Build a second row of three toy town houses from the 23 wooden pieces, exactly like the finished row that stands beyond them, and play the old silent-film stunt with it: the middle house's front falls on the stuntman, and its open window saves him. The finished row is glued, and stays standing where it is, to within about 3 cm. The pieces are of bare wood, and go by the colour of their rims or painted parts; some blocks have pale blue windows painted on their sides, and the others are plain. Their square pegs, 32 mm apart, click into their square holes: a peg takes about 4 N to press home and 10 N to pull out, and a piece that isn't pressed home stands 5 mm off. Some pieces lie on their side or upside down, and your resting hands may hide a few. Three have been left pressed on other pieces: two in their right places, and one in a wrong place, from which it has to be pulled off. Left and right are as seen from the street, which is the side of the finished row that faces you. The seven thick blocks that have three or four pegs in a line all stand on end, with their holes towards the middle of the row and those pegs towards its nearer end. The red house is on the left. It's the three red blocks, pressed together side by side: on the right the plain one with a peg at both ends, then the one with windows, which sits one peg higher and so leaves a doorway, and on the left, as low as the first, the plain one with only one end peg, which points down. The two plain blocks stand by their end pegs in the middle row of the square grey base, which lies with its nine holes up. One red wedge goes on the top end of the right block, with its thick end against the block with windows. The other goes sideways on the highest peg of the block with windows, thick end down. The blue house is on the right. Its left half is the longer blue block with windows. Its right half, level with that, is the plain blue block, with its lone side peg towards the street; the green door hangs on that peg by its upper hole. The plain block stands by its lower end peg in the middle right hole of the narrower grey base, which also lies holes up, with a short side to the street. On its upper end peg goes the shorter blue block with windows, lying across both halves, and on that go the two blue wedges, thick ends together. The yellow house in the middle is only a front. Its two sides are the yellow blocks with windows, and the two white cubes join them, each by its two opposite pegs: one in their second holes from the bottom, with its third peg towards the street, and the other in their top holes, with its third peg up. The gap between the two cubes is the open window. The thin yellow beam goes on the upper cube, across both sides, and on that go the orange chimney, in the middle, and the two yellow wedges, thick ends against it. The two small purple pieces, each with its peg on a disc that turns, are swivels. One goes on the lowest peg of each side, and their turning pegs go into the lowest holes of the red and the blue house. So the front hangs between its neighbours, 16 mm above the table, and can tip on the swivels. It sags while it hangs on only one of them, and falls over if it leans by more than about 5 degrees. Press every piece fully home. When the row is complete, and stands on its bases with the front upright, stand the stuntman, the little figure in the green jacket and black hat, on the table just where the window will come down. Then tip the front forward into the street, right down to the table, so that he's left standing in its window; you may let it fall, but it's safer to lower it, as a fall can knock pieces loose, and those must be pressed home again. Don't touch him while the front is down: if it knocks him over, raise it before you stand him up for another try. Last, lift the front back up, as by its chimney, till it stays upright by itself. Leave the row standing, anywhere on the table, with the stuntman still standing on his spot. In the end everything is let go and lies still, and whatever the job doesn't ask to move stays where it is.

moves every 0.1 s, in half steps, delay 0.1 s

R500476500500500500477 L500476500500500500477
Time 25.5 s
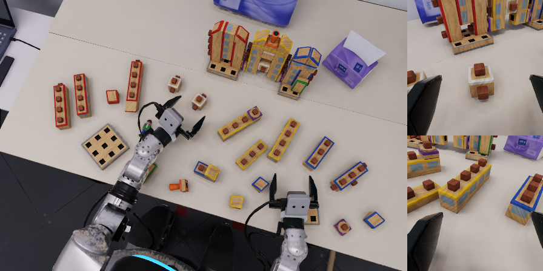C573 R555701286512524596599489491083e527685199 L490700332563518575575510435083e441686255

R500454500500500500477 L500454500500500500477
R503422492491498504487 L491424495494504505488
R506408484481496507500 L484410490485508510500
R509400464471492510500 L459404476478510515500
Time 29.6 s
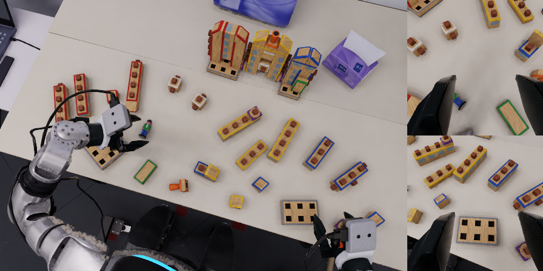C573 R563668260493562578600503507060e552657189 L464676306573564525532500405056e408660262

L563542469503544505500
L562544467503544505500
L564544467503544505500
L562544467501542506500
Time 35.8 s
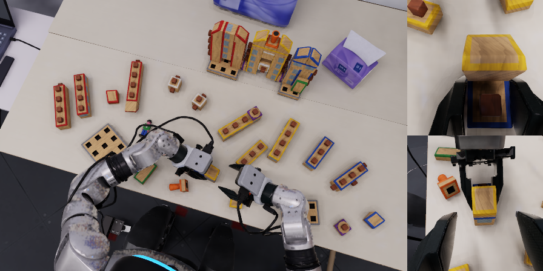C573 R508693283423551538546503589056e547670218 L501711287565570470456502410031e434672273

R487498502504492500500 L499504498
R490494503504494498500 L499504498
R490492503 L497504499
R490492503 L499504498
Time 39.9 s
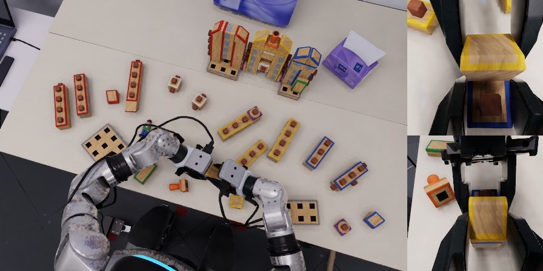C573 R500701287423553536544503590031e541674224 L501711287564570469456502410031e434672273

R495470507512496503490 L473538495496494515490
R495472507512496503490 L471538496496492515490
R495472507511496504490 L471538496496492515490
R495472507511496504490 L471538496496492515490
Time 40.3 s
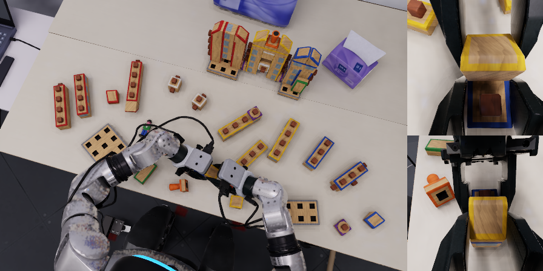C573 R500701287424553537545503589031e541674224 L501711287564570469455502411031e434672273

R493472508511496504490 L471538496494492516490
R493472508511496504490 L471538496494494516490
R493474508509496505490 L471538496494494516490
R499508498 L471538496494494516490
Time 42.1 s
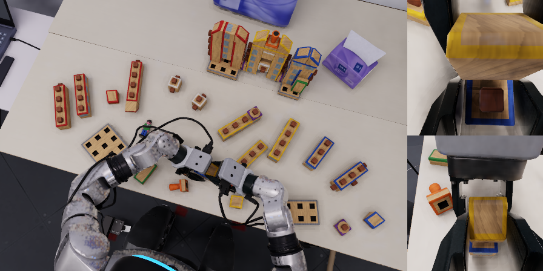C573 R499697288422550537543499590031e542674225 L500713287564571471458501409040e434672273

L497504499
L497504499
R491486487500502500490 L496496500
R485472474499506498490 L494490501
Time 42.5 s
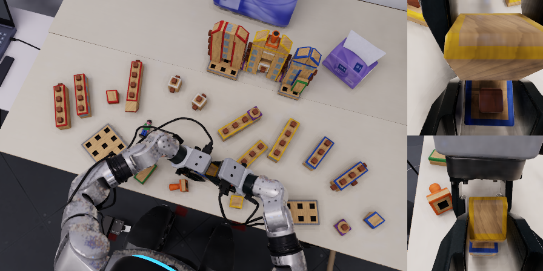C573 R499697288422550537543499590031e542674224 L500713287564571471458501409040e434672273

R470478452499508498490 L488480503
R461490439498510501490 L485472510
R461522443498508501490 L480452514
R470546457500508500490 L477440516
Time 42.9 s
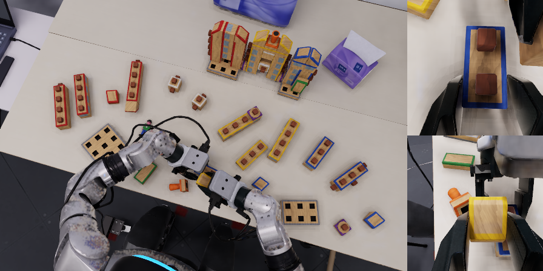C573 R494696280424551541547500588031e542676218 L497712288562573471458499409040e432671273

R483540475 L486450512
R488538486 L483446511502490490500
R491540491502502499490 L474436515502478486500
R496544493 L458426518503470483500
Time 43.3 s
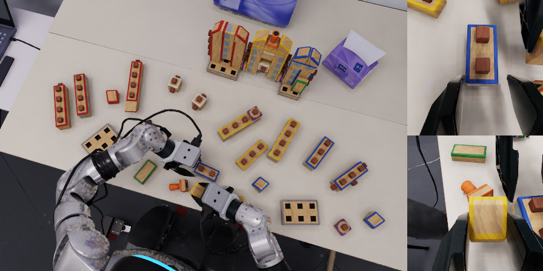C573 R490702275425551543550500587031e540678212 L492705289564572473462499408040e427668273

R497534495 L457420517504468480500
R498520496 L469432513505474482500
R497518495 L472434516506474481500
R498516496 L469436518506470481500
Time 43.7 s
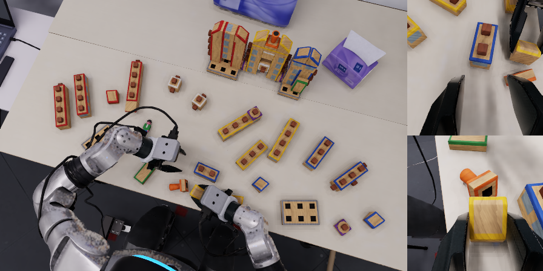C573 R490707275426551544550499586031e539680210 L484695292573567486480501402040e417666268

R497516495 L478452513505478487500
R497514495 L494466510505490491500
R497510495498500501519 L501480506505498496500
R497506495498500501519 L502488504
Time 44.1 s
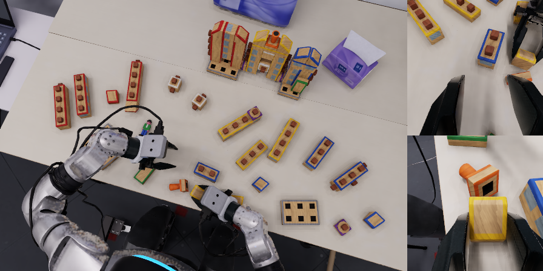C573 R490709275426551544551499586032e538680210 L480690293578563495491503400040e413665264

R497504495497500499516 L501490502
R497504495 L501492502
R497504495 L501492502
R498502496 L501496502
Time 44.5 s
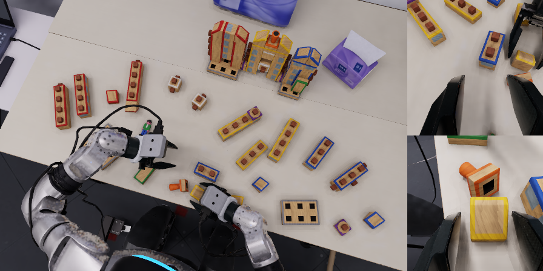C573 R490709275426552543551500586049e538680210 L480689293578562496492504400040e413665264

hold
R506492495
R515482490
R528462484
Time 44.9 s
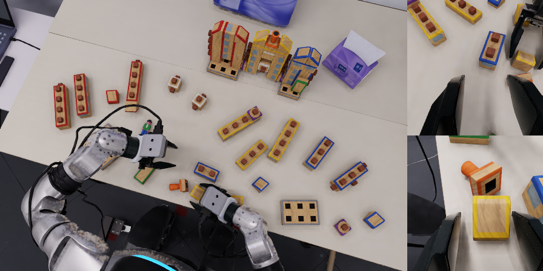C573 R491709274427552543551499586049e539679209 L480689293578562496492504400040e413665264

R536448478
R552450483500506504500
R565460493501512506500
R549474500502510504500
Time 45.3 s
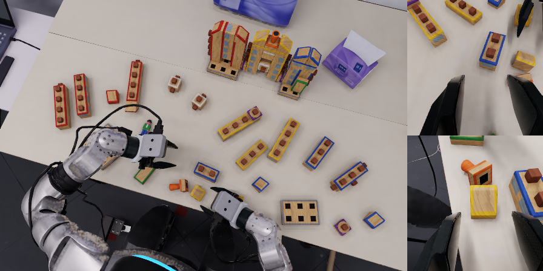C573 R499703271428553545553499585049e543676205 L480688294578562496492504400040e413665264

R555480507502510504506
R567488510502512504506
R574492510502514504500
R577490511502514504500
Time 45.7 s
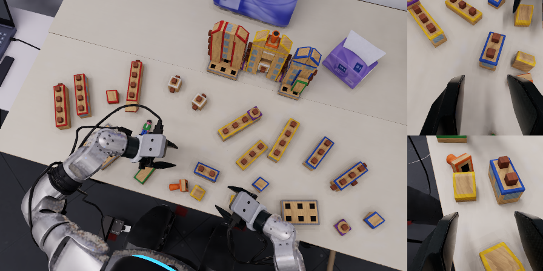C573 R509700272431552550558499581054e546673202 L480688294578562496491504400040e413665264

R581488511501514502500
R579490511501514502500
R574490510501514502500
R568488511501514502500
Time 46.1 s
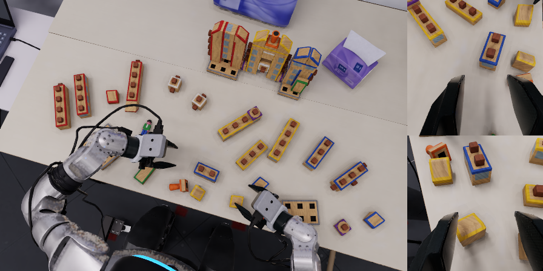C573 R522700273434552555564500577054e547671201 L480688294578562496491505400040e413665264

R563490509501512502500
R553490508501510502500
R541490507503508501500
R533494508503508501500
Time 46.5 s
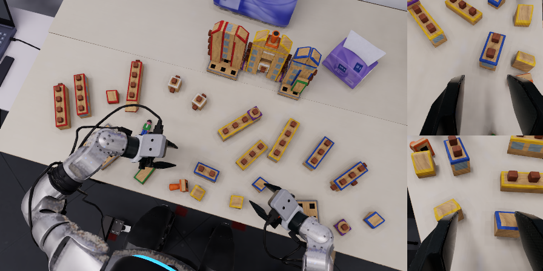C573 R531700274437552558568501573054e548670202 L480688294578562496491505400040e413665264

R528498511503508501500
R524500513501506502500
R521502512501506502500
R522504509
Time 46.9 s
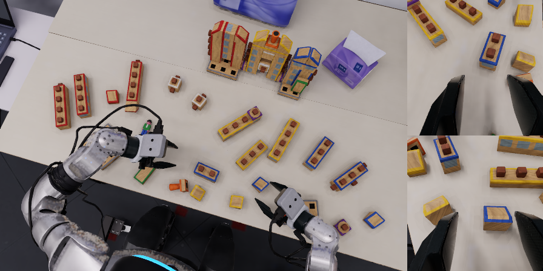C573 R534700275439551560571501571054e548670203 L480688294578562496491505400040e413665264

R521504507502506499500
R520502510
R515500508
R512498505
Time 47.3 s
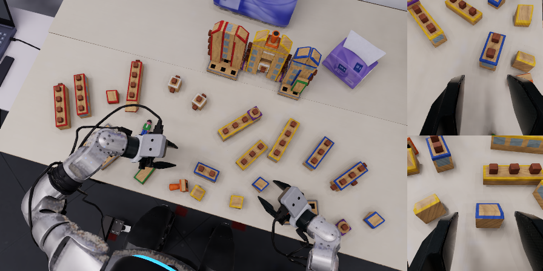C573 R536701277440550562572501569054e548670204 L480688294578562496491505400040e413665264

R507498501
R507496501
R507496501
R507496501
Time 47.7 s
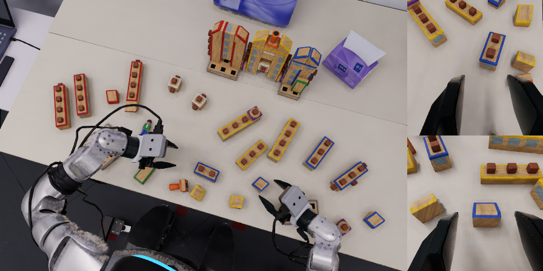C573 R537701277440551562572501569054e548670204 L480688294578562496491505400040e413665264

R505496502
R505496502
R504496503
R503498501
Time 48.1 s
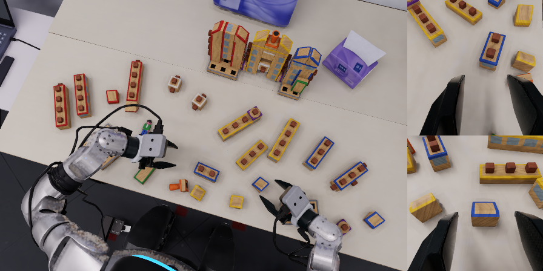C573 R537701277441551563573501569054e548670205 L480688294578562496491505400040e413665264

hold
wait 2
R489516510498502501500
R478532519
R473542527
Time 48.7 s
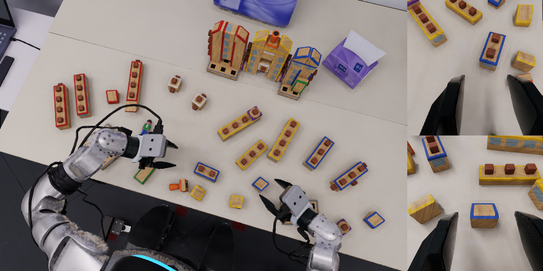C573 R537702278440550563573501568054e548671205 L480688294578562496491505400040e413665264

R475544526
R479536521
R483530515
R488518508500500500460
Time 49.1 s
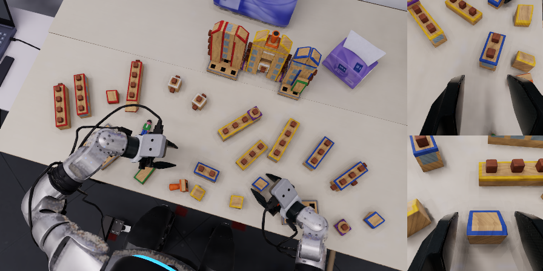C573 R533708282441551563573501568054e545674210 L480688294578562496491505400040e413665264

R493508504500500500460
R495502503500498500460
R494502501500498500470
R494502501500498500470
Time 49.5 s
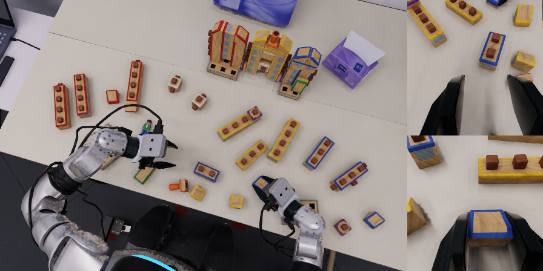C573 R532710283442551563574501568031e544675211 L480688294578562496491505400040e413665264

R494502501501498502470
R494494501
R496486500
R497472499
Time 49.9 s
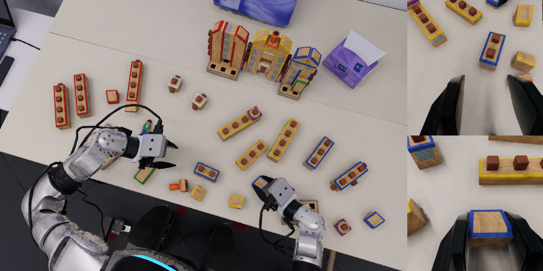C573 R532710283441551563573501568031e545675211 L480688294578562496491505400040e413665264

R498460501
R477450507501494502490
R452444510501486502490
R432452516501480502490
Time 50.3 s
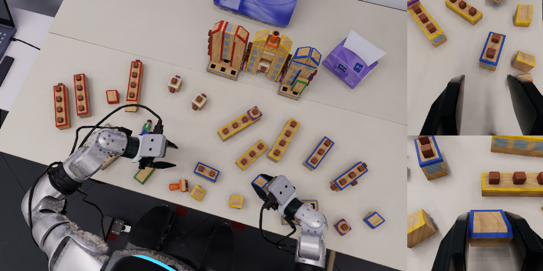C573 R530703284440551561571500570031e546673210 L480688294578562496491505400040e413665264

R422468514499478503490
R425480515499482503490
R424484513498482501490
R422484514498480501490
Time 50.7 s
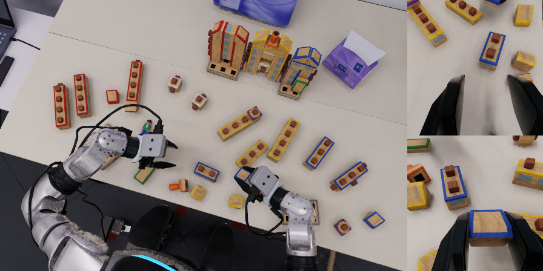C573 R517697287432550553562501578031e546673215 L480688294578562496491505400040e413665264

R427486514499482498490
R430488512499482498490
R436490511499484498490
R443490510499486498490
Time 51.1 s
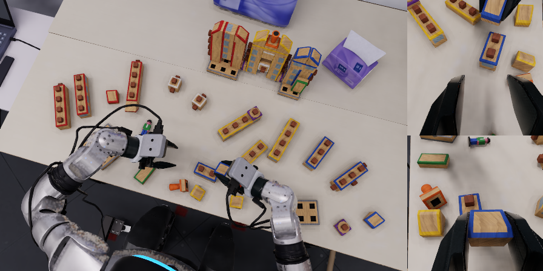C573 R504694289426550545552501585031e543673222 L480688294578562496491505400040e413665264

R455494509499488498490
R471496505500492500490
R478504504500494500490
R480510505500494500490
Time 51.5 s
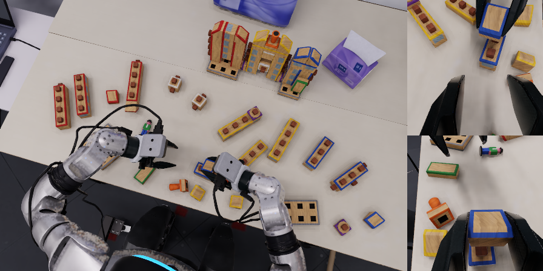C573 R496693290423550540547501589031e541673227 L480688294578562496491505400040e413665264

R480510505500494500490
R485510505500494500490
R485508505
R485506505502494499490
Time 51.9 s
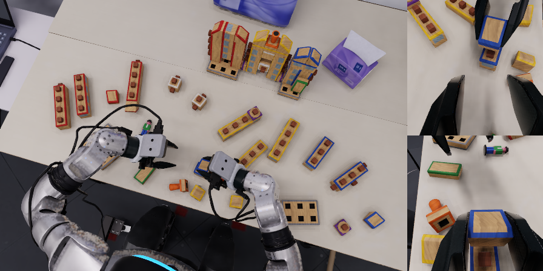C573 R493695291422551537544502590031e539674228 L480688294578562496491505400040e413665264

R484506503502494499490
R487506504
R490502503
R495498503
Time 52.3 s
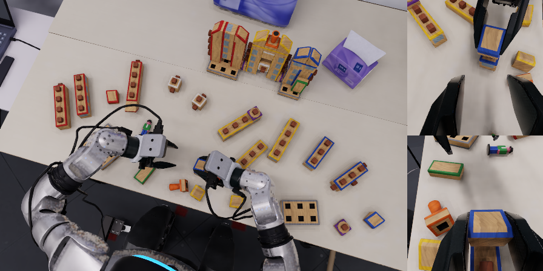C573 R491697291421551535542502591031e538674230 L480688294578562496491505400040e413665264

R496496502
R496496502
R496496502
R496496502
R498496501
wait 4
R504502498
R506504495499500498490
R506506495
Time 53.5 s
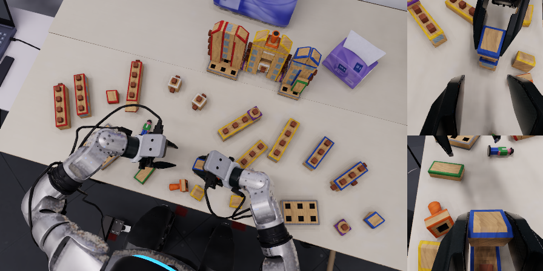C573 R491696291421551535541501591031e538674230 L480688294578562496491505400040e413665264

R505508496
R503510496
R503512496
R503514496
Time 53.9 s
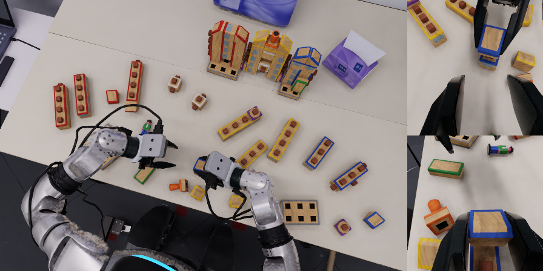C573 R491697291422551535541500591031e538674229 L480688294578562496491505400040e413665264

R501514497
R501512497
R503514496
R503514496
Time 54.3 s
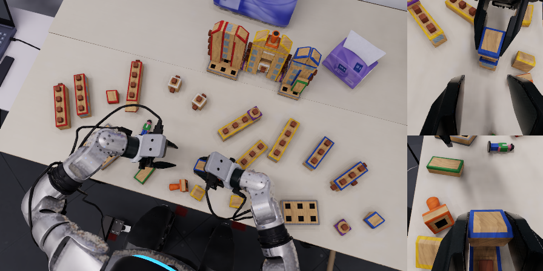C573 R492698291422551535541500591031e538674229 L480688294578562496491505400040e413665264

R501514497496500497490
R500510496
R501508497
R501506497
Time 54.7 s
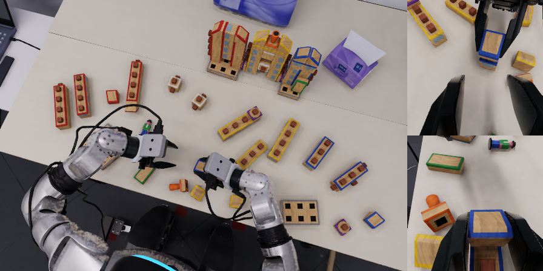C573 R492699291422552535541501591031e538674229 L480688294578562496491505400040e413665264

R502504499
R501504497
R502504499
hold
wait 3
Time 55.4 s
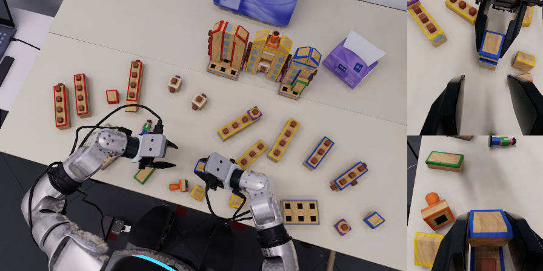C573 R492700291422553534541501591031e538674229 L480688294578562496491505400040e413665264

hold
R501506497
R503512496497502499490
R505516497
R505518497
R507522496495502498490
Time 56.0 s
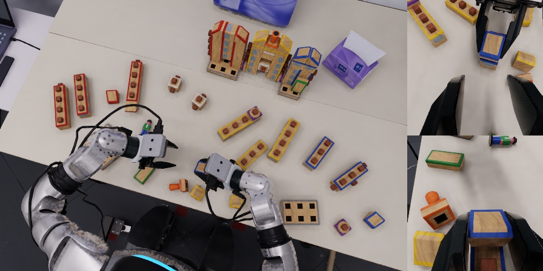C573 R492701291422552535541501591031e538675229 L480688294578562496491505400040e413665264

R508526494492502497490
R510528493492504497490
R512526492492504497490
R511530490489504496490
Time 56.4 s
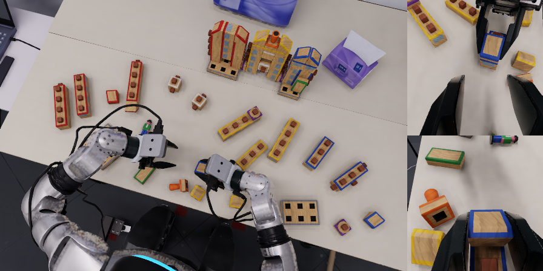C573 R492702290421551534540501592031e537675229 L480688294578562496491505400040e413665264

R513534489488506493490
R514538487486506494490
R515540486485506492490
R500500500500500500490
R500500500
R502506499
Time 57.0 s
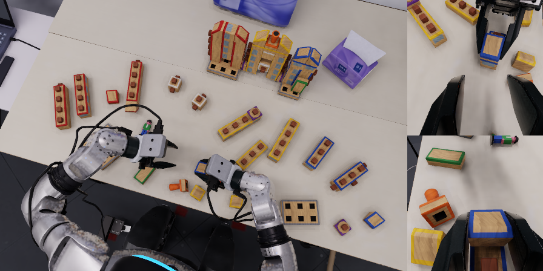C573 R492702290421551534540501592031e537675229 L480688294578562496491505400040e413665264

R504508498
R504508498497502499519
R504508498497502499519
R504508498497502499516
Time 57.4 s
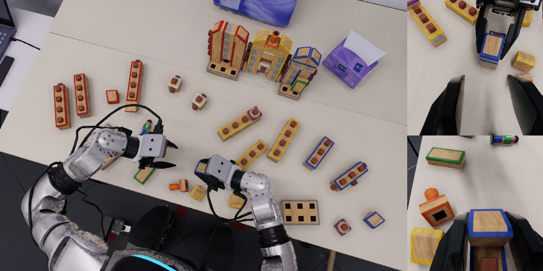C573 R492703290421551534540501592040e537675229 L480688294578562496491505400040e413665264

hold
hold
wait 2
R507488496
R514478493
